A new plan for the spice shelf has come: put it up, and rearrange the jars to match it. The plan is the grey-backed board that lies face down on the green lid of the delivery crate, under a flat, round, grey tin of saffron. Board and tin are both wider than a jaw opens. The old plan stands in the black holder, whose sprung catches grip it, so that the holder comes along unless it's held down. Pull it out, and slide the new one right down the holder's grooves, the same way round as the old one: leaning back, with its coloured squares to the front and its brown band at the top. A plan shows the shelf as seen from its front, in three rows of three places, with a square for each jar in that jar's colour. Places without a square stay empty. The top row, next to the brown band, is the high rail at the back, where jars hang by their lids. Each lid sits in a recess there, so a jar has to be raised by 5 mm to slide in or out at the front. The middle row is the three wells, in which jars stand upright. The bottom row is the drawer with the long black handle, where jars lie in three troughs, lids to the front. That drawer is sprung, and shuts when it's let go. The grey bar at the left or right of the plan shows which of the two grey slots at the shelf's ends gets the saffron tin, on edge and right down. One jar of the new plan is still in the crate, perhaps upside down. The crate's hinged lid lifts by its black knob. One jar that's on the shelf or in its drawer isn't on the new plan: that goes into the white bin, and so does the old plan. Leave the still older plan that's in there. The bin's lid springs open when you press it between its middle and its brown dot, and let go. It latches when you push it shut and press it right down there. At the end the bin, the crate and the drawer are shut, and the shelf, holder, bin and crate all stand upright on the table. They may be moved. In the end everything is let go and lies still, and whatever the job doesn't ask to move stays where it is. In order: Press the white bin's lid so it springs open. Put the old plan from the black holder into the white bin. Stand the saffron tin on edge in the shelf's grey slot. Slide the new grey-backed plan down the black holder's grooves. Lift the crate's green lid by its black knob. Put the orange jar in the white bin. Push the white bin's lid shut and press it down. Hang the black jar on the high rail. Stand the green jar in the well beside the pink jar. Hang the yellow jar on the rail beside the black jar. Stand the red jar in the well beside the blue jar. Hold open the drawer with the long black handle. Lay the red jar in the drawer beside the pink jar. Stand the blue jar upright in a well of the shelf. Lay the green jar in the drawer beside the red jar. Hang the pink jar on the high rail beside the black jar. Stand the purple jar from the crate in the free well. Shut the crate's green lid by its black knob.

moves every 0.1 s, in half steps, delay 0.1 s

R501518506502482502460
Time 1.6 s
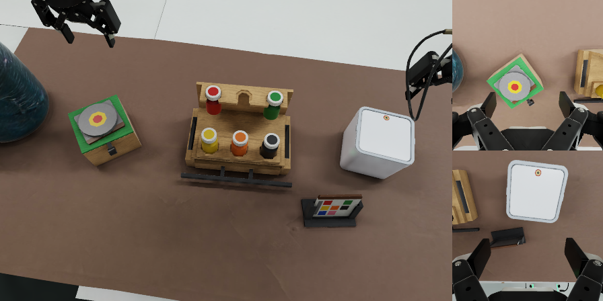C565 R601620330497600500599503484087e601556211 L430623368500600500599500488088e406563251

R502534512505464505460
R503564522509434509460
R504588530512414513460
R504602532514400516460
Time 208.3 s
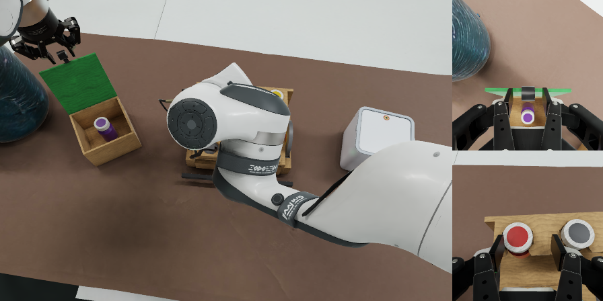C565 R498650357509572569599500487058e578573237 L404638374487597523588501548045e402558240

R477504525
R481502521
R488500514
R495496507
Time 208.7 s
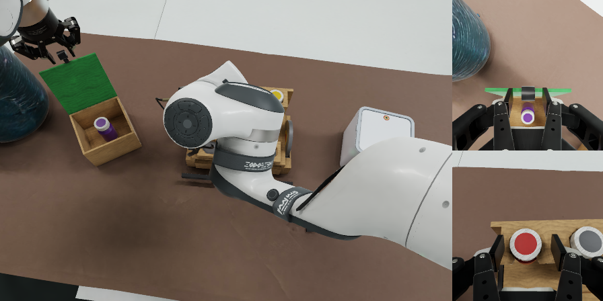C565 R495651360508571570599500489058e577575239 L404638374487597523588501548045e402558240

R500494500
R503494496
R503496494
R505496493
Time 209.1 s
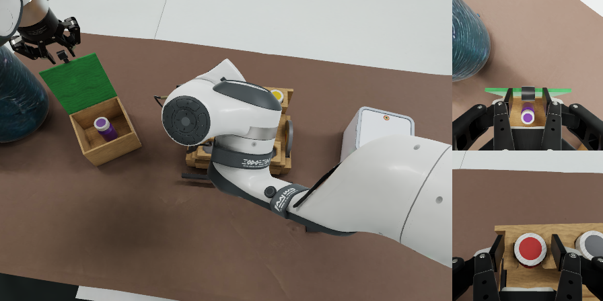C565 R494651362507571570599501489058e576576240 L404638374487597523588501548045e402558240

R505496493
R505498493
R505498493
R505498493
R505498493
R505498493
R505498493
R505500493
R505502495
R505502495
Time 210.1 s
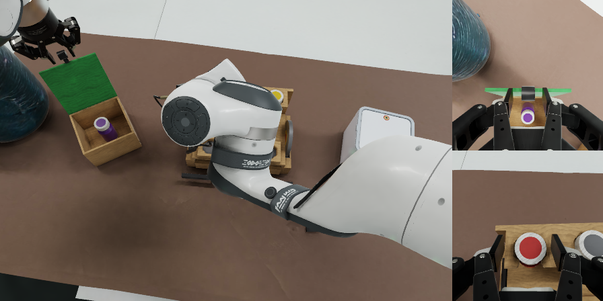C565 R494650361507570571599501489058e576576240 L404638374487597523588501548045e402558240

R504502497
hold
hold
hold
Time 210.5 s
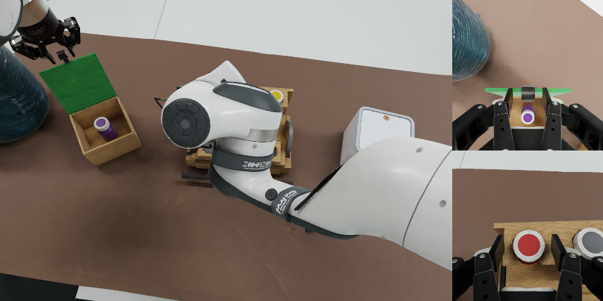C565 R495651360508571570599500489058e576575239 L404638374487597523588501548045e402558240

hold
R500500502500500500460
R500500502500500500460
R500500502500500500460
R500500502500500500460
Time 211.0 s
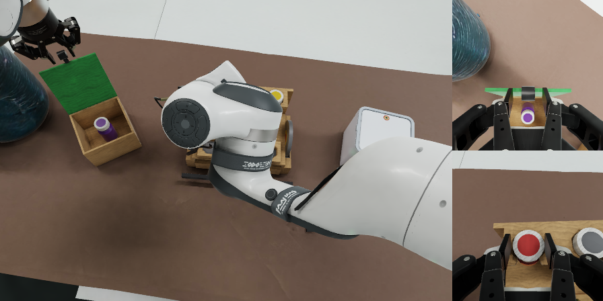C565 R495651360508571570599500489040e576575239 L404638374487597523588501548045e402558240

R500500502500500500462
R500500502500500500462
R500500502500500500462
hold
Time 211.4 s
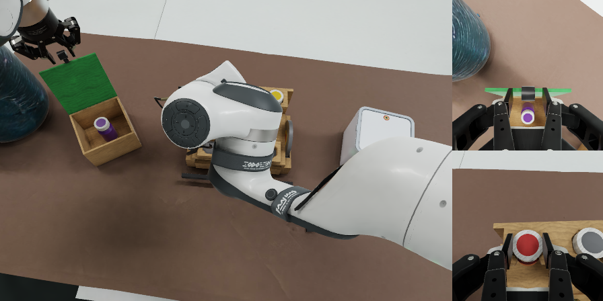C565 R495651360508571570599500489038e576575239 L404638374487597523588501548045e402558240

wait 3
R500498502494500501490
R501496504488500502490
R499496504482500502490
R499494504476500503490
R499496506474500501490
R497498508472500502490
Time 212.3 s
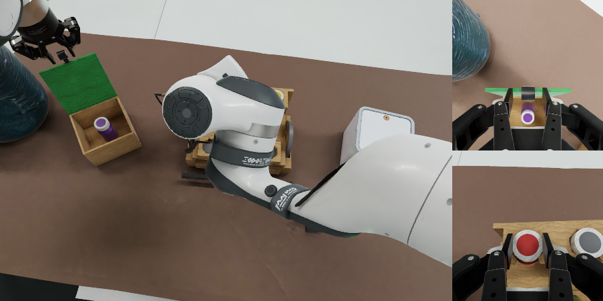C565 R495649360508574567599501488037e577575240 L404638374487597523588501548045e402558240

R497504510478498501490
R495502511484498502490
R494502501488498502490
R493502493490498501490
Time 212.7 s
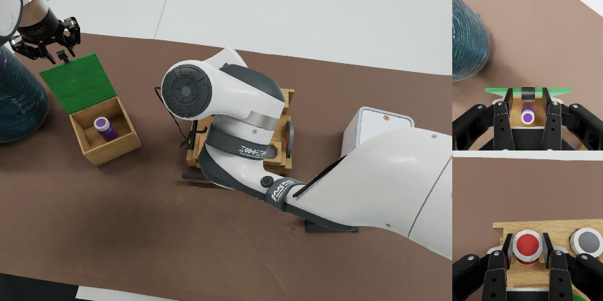C565 R496649360508578562599500488037e577577241 L404638374487597523588501548045e402558240

R491502479490498501490
R492502467490498501490
R489500449500498502490
R491496433508498501490
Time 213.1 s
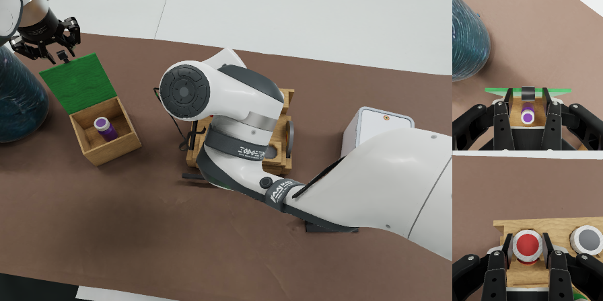C565 R495649359508579561599499488037e577576240 L404638374487597523588501548045e402558240

R491490414524498501490
R491484400538498499490
R493484384546498498490
R500484375548498496490
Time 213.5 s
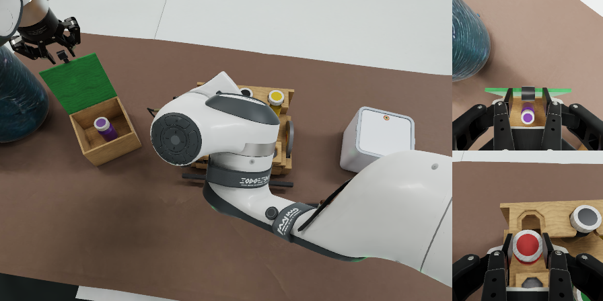C565 R493649349509570571599500487037e577571233 L404638374487597523588501548045e402558240

R506494388540498497490
R510506406534498498490
R513506444522500497490
R512502472512500498490
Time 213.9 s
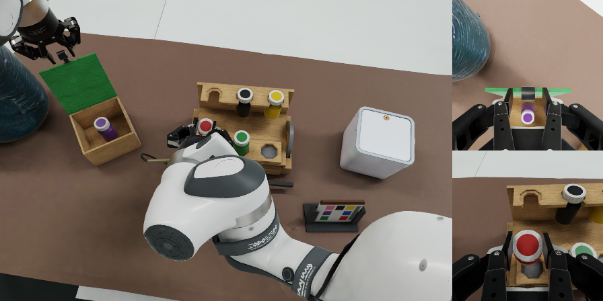C565 R491649333509553584599501489037e577565223 L404638374487597523588501548045e402558240

R509496493
R504490501
R502490500
R498492498
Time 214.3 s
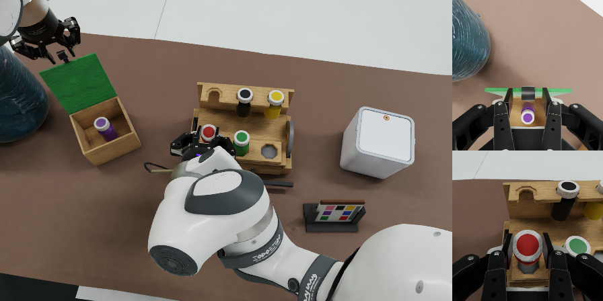C565 R493650332510550586599501488037e577564221 L404638374487597523588501548045e402558240

R497492496
R497496496
R497498496
hold
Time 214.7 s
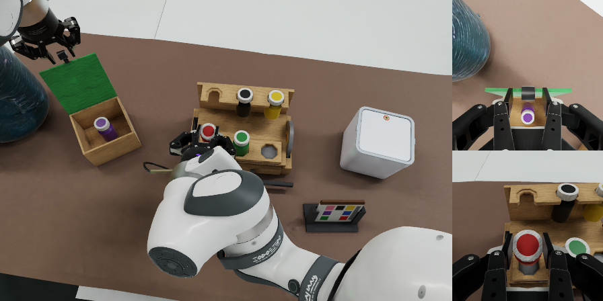C565 R493649331509549586599501489037e577564220 L404638374487597523588501548045e402558240

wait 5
R500506498
R502512498
R502512498
R502516498
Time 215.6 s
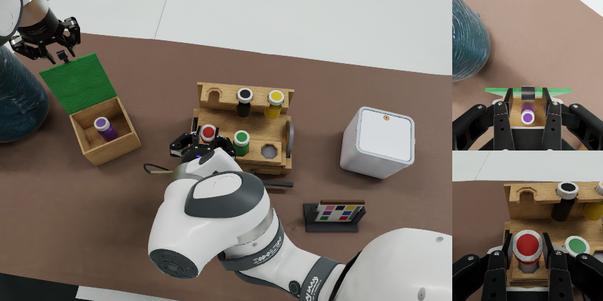C565 R493650331509550586599501489037e577563220 L404638374487597523588501548045e402558240

R499516496
R500514498
R498510498
R496508501
